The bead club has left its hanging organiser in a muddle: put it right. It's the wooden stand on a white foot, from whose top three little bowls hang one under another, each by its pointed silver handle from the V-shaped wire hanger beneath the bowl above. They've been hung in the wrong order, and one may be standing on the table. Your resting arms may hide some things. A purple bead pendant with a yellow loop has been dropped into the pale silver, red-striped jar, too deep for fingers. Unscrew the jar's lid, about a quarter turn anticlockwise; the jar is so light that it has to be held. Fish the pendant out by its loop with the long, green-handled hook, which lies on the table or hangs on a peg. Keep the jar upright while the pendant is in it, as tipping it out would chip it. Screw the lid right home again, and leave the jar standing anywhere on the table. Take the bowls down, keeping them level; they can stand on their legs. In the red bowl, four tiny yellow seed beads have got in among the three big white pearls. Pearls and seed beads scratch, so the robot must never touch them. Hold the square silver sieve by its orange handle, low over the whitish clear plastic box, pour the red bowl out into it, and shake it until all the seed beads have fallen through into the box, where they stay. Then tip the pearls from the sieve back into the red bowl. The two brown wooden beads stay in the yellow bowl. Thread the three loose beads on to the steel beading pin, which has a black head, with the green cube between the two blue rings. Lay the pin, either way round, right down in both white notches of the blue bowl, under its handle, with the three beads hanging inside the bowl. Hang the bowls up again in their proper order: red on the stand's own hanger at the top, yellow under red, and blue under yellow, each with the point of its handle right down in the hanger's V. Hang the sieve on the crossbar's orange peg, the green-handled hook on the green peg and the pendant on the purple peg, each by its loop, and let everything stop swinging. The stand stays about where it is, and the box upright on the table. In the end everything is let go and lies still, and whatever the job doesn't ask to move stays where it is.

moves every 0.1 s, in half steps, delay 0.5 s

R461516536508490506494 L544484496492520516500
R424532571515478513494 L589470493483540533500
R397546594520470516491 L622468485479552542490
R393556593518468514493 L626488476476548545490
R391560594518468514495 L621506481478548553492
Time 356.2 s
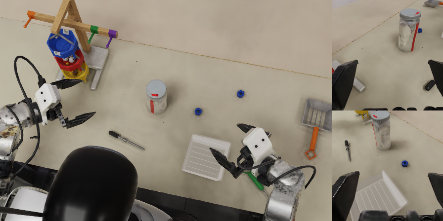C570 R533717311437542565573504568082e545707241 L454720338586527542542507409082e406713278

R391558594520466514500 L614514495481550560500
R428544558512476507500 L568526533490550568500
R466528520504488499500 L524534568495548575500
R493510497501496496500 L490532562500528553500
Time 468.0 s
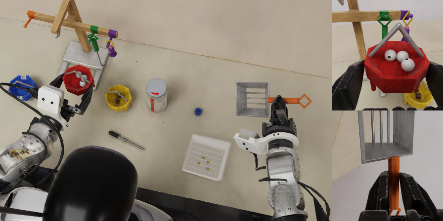C570 R561694326514527595455416530012e551672237 L446704345533516593594500466064e399705272

L485496508
L487496507
L487492507
L489492507
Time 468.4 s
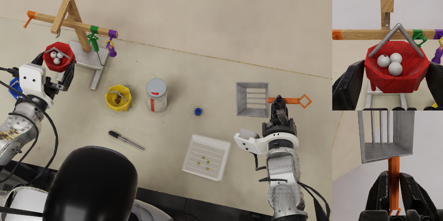C570 R561694326513527595455416530012e551672237 L440701355528514595596500472064e399703276

L493494504
L495496503
L499496502
hold
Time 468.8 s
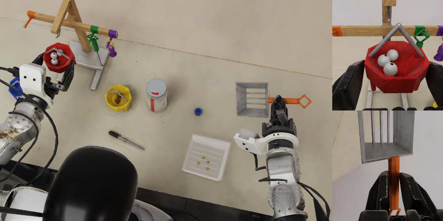C570 R560694326513527595455416530012e551672237 L439702355527515595596501472064e398703276

hold
hold
hold
hold
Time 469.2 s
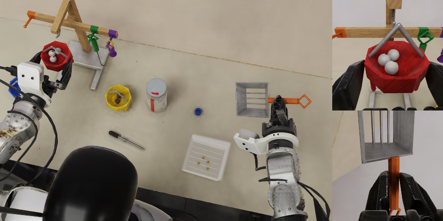C570 R560694326513527595455416530012e551672237 L438701356526515595596501474064e398703276

hold
hold
hold
hold
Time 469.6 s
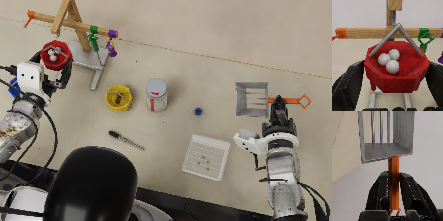C570 R560694326513527595455416530012e551672237 L438701356526514595596501474064e398702276

hold
hold
hold
hold
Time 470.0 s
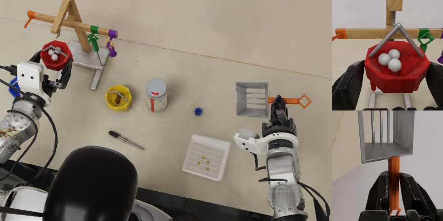C570 R560694326513527595455416530012e551672237 L438701356526514595596501474064e398702276

hold
hold
hold
hold
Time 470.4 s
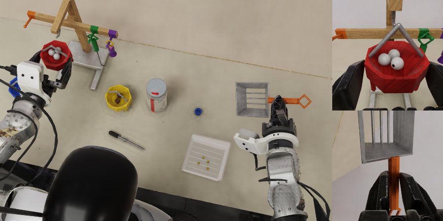C570 R560694326513527595455416530012e551672237 L438701356526514595596501474064e398702276

hold
hold
hold
hold
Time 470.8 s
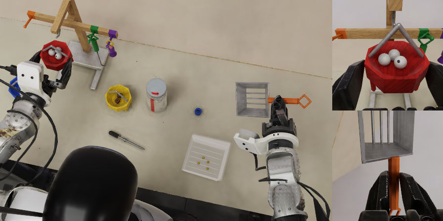C570 R560694326513527595455416530012e551672237 L438701356526514595596501474064e398702276

hold
hold
hold
hold
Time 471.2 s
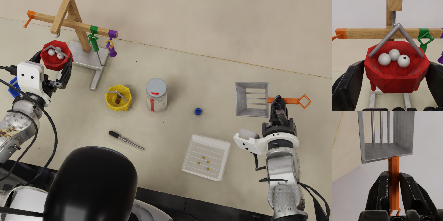C570 R560694326513527595455416530012e551672237 L438701356526514595596501473064e398702276

hold
hold
L500500508
L502500518
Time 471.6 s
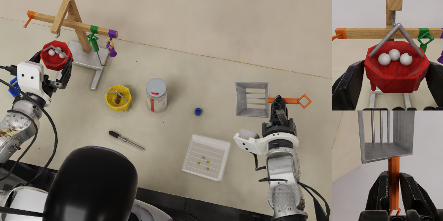C570 R560694326513527595455416530012e551672237 L438701356526515595596501473064e398702277

L504502524
L504504524
L503506520
L502504516
L501504514
L501502514
L501500514
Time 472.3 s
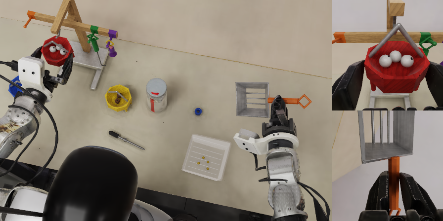C570 R560694326513527595455416530012e551672237 L439700359526514596596500474064e399703279

L501500512
L501504514502500501490
L502506516
L501510512
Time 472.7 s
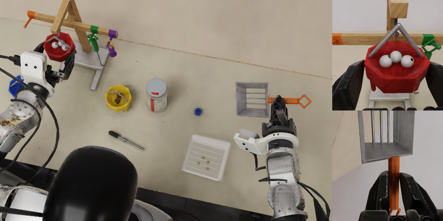C570 R560694326513527595455416530012e551672237 L440700362526515595596500473064e400703282

L502512508
L501508504
hold
hold
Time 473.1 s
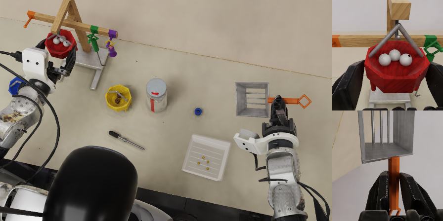C570 R560694326513527595455416530012e551672237 L440701364526515595596501473064e401703284

hold
hold
hold
L500500500500500500519
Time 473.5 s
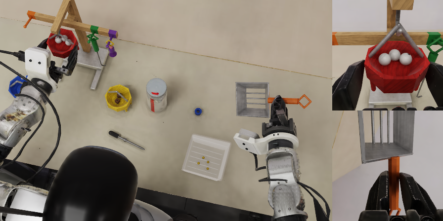C570 R560694326513527595455416530012e551672237 L441703365526515595596501473064e402704284

L500500500500500500519
L500500500500500500517
hold
hold
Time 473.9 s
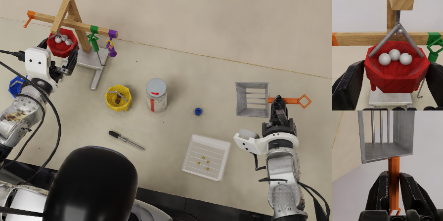C570 R560694326513527595455416530012e551672237 L441703365526514595596501473064e402704284

hold
hold
hold
hold
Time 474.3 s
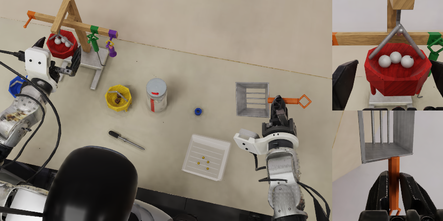C570 R560694326513527595455416530012e551672237 L441703365526514595596501473082e402704284

L491494463
L480490427
L499506400501504498500
L523516400507508494500
L553550411507512494500
L568574422507514496500
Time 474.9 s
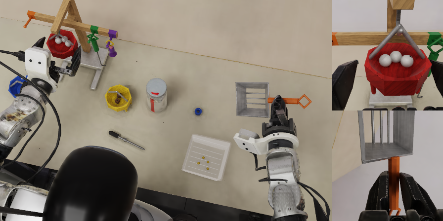C570 R560694326513527595455416530012e551672237 L440704364526515595596502474082e401704281

L588598430504520499500
L595610432502524500500
L597620440502526501500
L600624443502528501500
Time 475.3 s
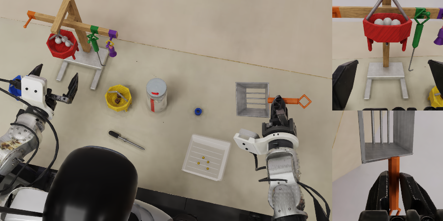C570 R560694326513527595455416530012e551672237 L440710347527516595596500473082e400707268

L571584461502522501500
L541544472499514502500
L516512482498508499500
L511504487
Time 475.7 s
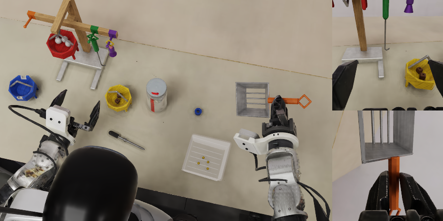C570 R560694326513527595455416530012e551672237 L454727337537513592593499463082e407716261

L510504489
L510504489
L506504490
L504502493
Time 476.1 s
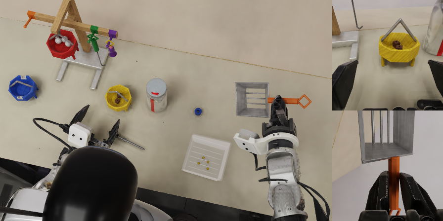C570 R560694326513527595455416530012e551672237 L462737334544512589590502456082e412720259

L503498497
L502498500
L502498500
hold
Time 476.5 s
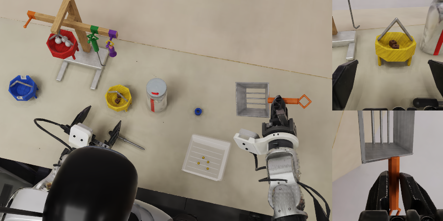C570 R560694326513527595455416530012e551672237 L463738333545512588589501454082e412720259

hold
hold
hold
hold
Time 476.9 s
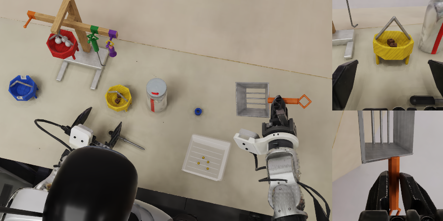C570 R560694326513527595455416530012e551672237 L463737332546512588589500454082e413721260

L511504522
L523508546
L529516561499498502500
L526524559497498505500
L519522547497498503500
L513518536
L505514519
L500508510
L499504504
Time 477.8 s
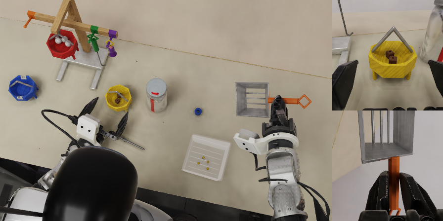C570 R560694326513527595455416530012e551672237 L468737341546510588589500454082e417724266

L499500504
L499500504
L499500504
hold
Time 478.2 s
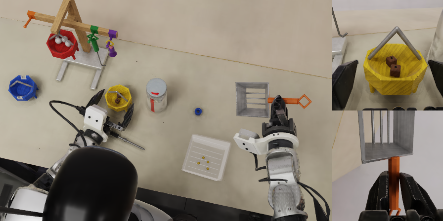C570 R560694326513527595455416530012e551672237 L470739345545512588589500455082e420725270

hold
hold
hold
L500500502500500502460
L500500502500500502460
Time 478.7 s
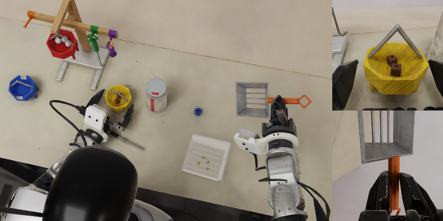C570 R560694326513527595455416530012e551672237 L470739346545512588589500454082e420725270

L500500500500500500460
L500500500500500500460
L498500500500500500460
L498500500500500500460
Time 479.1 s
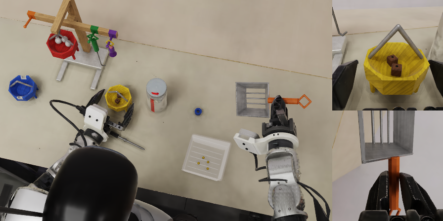C570 R560694326513527595455416530012e551672237 L470739346545512588589500454069e420725271

hold
hold
hold
hold
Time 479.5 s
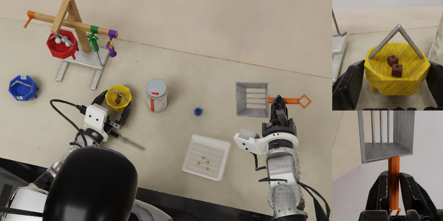C570 R560694326513527595455416530012e551672237 L470739346545512588589500454064e420725271

L490472500500498500490
L480446501500496500490
L446430505500490500490
L420432509500484498490
L398436514502480500490
L397434516503480497490
L396432521504480499490
L394434521503480497490
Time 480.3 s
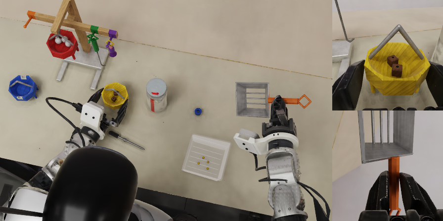C570 R560694326513527595455416530012e551672237 L466733346543513589590501456064e416723270

L427448538504486499490
L458464555503490497490
L482484543502494500490
L484500520499494502490
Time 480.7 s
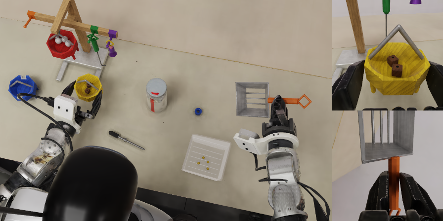C570 R560694326513527595455416530012e551672237 L448724348532514594595502467064e408717268

L489502505
L491498504
L493496504
L493496504
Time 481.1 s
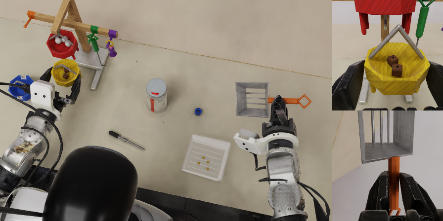C570 R560694326513527595455416530012e551672237 L440717355527511596596500473064e405714270

L493496504
L495498503
hold
hold
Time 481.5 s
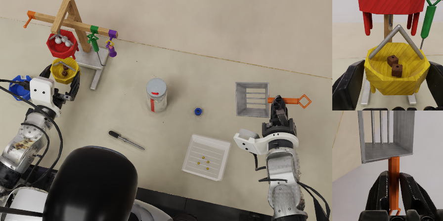C570 R560694326513527595455416530012e551672237 L439718356527512596596501473064e405714271

hold
hold
L501498506
L503498514
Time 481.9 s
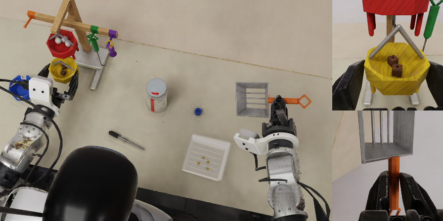C570 R560694326513527595455416530012e551672237 L438718356526512596597501474064e405714272

L505500519
L505506519
L506508515
L505508511
L507508511
L507506511
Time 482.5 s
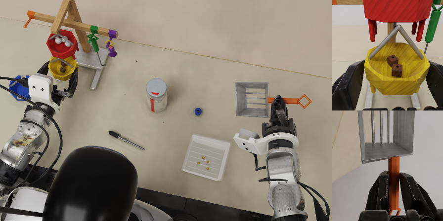C570 R560694326513527595455416530012e551672237 L439716359525510596597502475064e405714274

L507506511
L507504511
L507508513
L510510514
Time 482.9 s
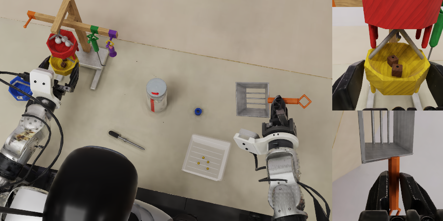C570 R560694326513527595455416530012e551672237 L439716361525511596597502475064e406714276

L509518510
L505520505
L504514501
L504506499
